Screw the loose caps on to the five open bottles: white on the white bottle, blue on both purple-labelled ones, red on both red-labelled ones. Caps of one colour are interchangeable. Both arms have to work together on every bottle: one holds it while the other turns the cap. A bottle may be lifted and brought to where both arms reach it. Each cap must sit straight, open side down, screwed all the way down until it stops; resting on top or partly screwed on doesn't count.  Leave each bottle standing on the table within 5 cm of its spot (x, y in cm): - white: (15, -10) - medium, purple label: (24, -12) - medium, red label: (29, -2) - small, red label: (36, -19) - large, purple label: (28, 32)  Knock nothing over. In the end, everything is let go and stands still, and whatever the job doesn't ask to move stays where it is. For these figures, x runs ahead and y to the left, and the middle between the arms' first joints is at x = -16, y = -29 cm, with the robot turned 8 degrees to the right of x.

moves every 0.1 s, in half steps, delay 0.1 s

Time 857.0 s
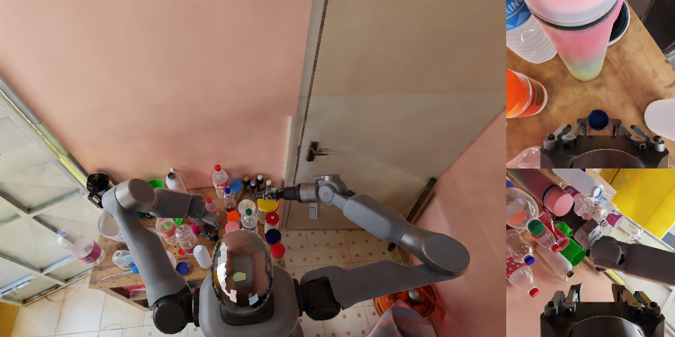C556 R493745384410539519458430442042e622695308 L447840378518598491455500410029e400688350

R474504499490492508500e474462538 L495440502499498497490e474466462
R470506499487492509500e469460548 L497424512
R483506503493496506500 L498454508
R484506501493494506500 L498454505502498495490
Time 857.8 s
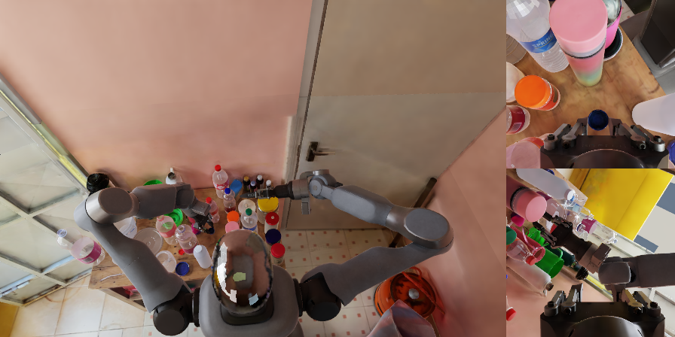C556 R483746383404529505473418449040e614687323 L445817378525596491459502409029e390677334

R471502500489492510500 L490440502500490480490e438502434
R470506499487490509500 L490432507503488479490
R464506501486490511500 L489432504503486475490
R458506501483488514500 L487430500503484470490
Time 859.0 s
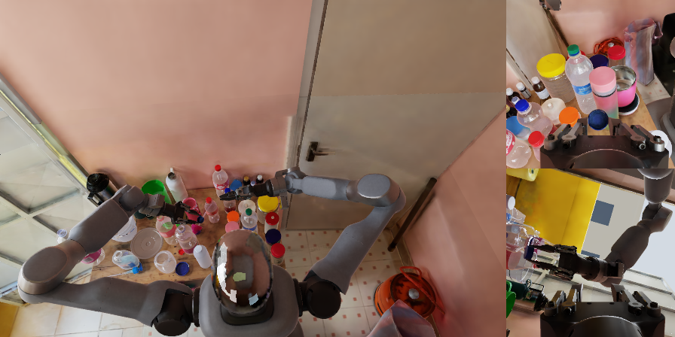C556 R460747381403496476510403476040e591696357 L438779377574567508495516401029e359693291

R453506501482486516500 L483432503503482469490
R453506501482486516500 L485430504502482468490
R453508501480486515500 L483430503502482468490e484570433
R452506500482488516500 L481432502503480469490e498524442
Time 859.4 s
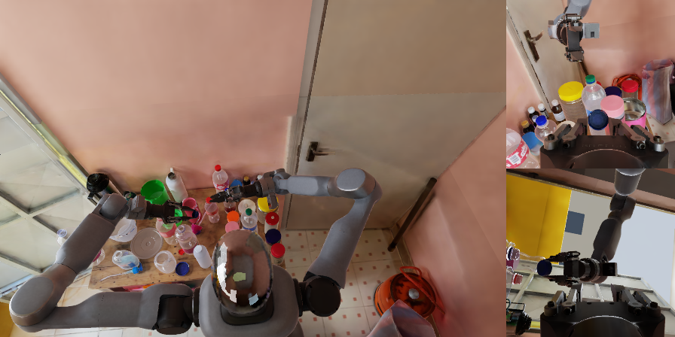C556 R452748381407483468522403489040e581704367 L435767376585551517510516402029e354704278

R450506499482488516500 L483430503504480467490
R470504499489492510500 L488460503503490484490
R473502501493496506500e483538514 L490470502501492487490
R470496497493496506500e484538510 L490458502500488480490
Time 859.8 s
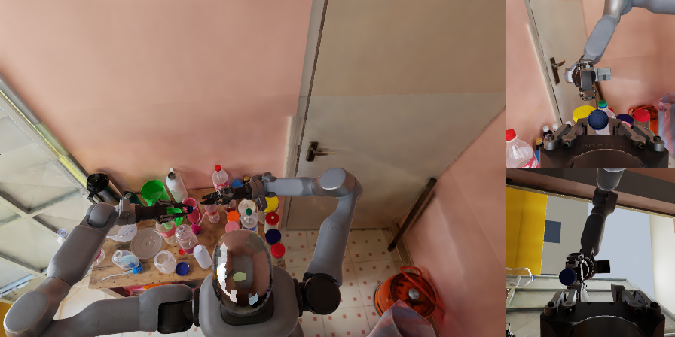C556 R444748380412471464531405501040e571713374 L433755377590534526523514404029e355704270

R467496491492494507500 L487462500500488480490
R480498495496496505500 L493480501502494490490
R486496498 L496484500501496494490
R486494496 L496478500501494489490
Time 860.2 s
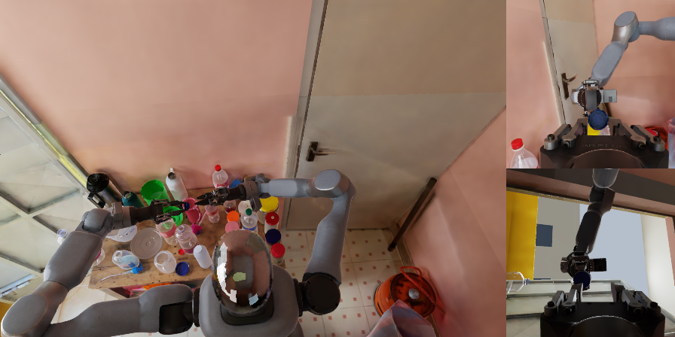C556 R439747379414467462534406505040e568718375 L431749377592524532530511405029e357700267

R484494493e499512502 L494480499502494490490
R485494493e502512501 L496484500501496494490
R489496495 L496484500501496494490
R491498496 L496488500501496494490
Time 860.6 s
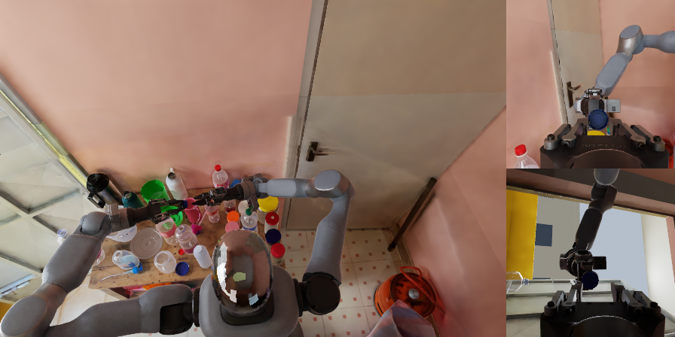C556 R436746378414467462534406505040e567719375 L430745376592518536534509407029e358698265

R490496493 L496490498500496496490
R489496495 L497486501500496496490
R491496496 L497488501502498496490
R495498498 L497494501
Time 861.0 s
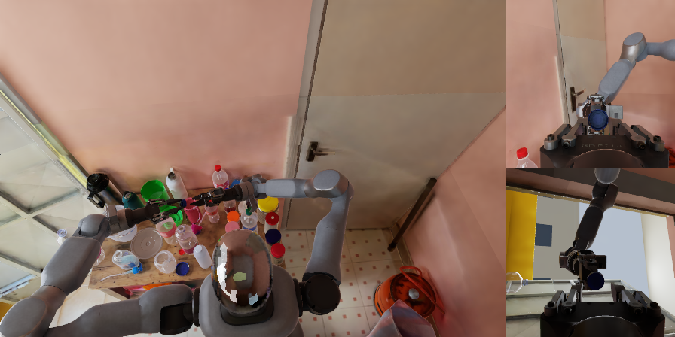C556 R435746378414466462534406505040e567719376 L429743376591514538537508407029e359697264

hold
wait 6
R489496495
R479492493
R480490491
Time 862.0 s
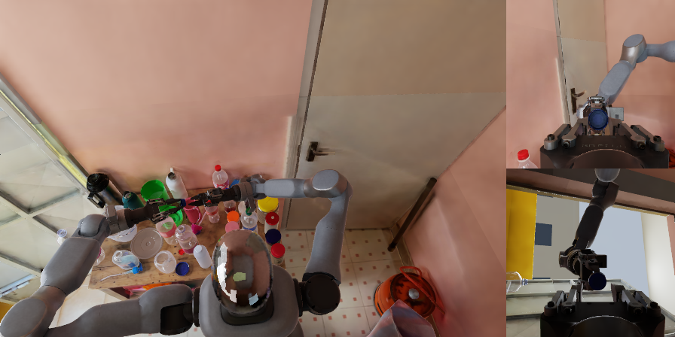C556 R433746377414466463534406505040e566719376 L429742376591514538537508408029e359697264

R485490493
R489494495
R489494495
R489494495
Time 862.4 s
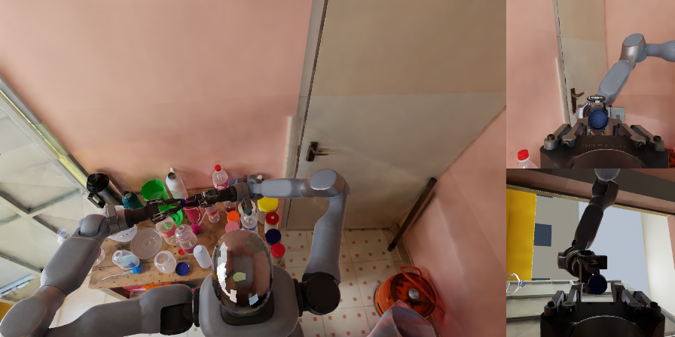C556 R430744376414466462534406506040e564718376 L429742376591514538537508408029e359697264

R489494495
R491494496
R495496498
hold
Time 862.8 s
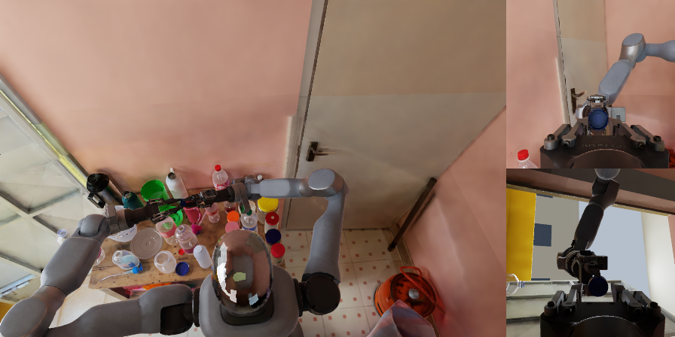C556 R428743375414466462534406506040e562718377 L429742376591514538537508408029e359697264

hold
hold
hold
R500500500499500502471
R500500500499500502471
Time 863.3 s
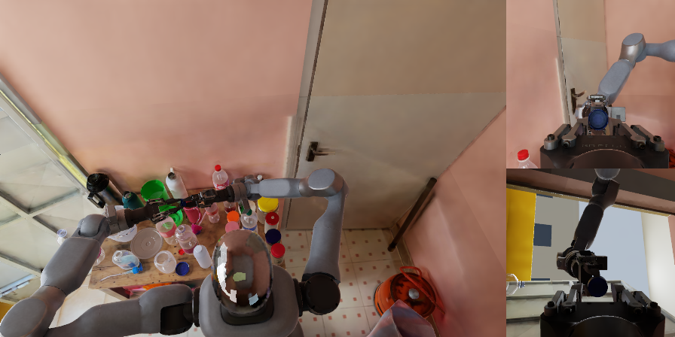C556 R428743375414466462534406505036e562718377 L429742376591514538537508408029e359697264

R500502500498500499480
R500502500498500499483
R500502500500500500483
R500502500500500500483
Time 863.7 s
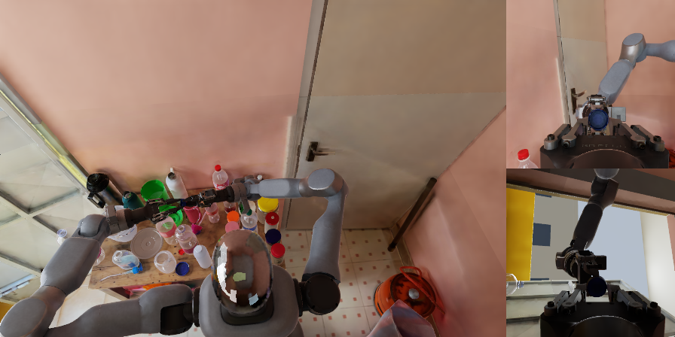C556 R428743375414466463535406506029e562718377 L429742376591514538537508408029e359697264

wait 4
L500500500500500500540
L498498499500500500540
L475492488500500500540
L451486478499498502529
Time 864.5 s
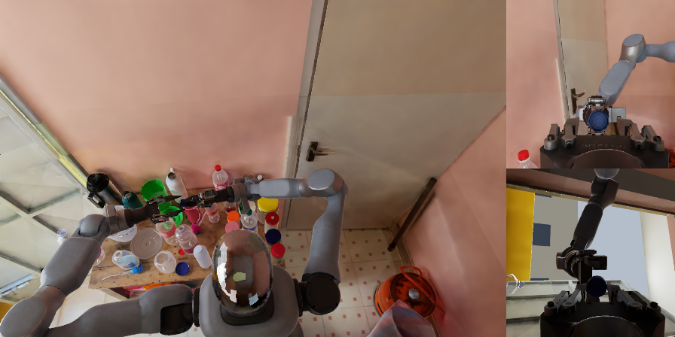C556 R428743375414466463535406506029e562718377 L428742376592513538537508407062e359696263

R508500502516500494490 L445514477492490507516
R518500504529500489490 L454542475488484512508
R523490513536502488490 L471560476484482515500
R520494509536502488490 L483566479484482515500
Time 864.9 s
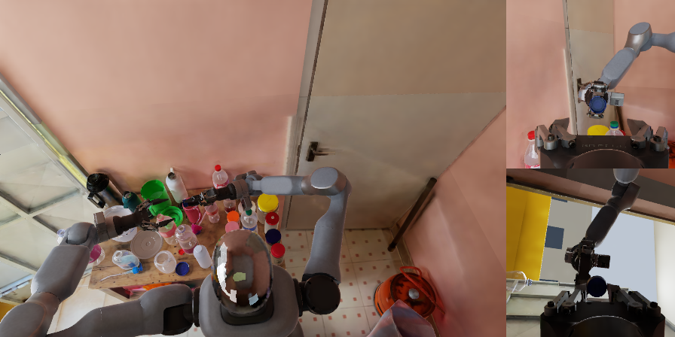C556 R430744375412476458529405493029e564713375 L419746371587521544544506410084e364688259

R521494507536502488490 L488570477483484514500
R521496507536502488490 L489572475483482514500
R521494507536500488490 L488570477484482515500e526470487
R521494507536500488490 L489570475483482514500e523476488
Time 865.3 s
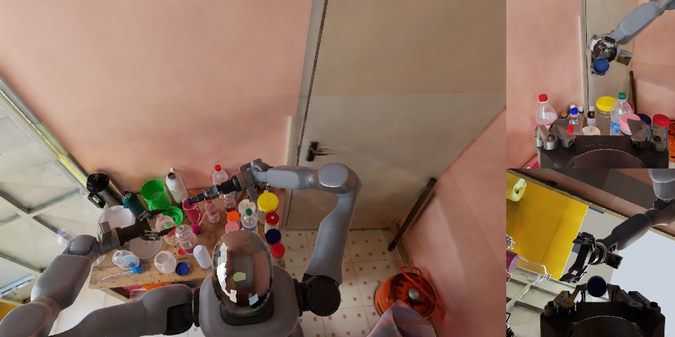C556 R434744377411496455520408467029e569702371 L415760368577536552555502417084e371679257

R520494509536500488490 L488566477483482514500
R521494507534500487490e510438469 L488566477484482515500
R521494507535502490490e509438467 L489570475483482514500
R522496506536500488490 L490572473483482514500
